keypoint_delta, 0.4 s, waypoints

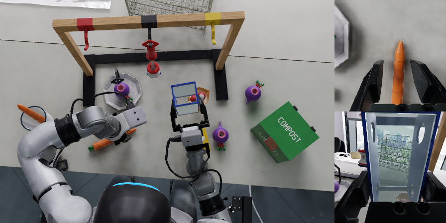R 50 791 230, -16 -20 97, 98 -11 14, 60. L -124 909 169, 19 98 9, 44 0 -90, 37. Camera 927, 0 97 25, 100 0 0

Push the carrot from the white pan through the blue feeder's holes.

R500500500541495506460504494 L463478487530491498529494510
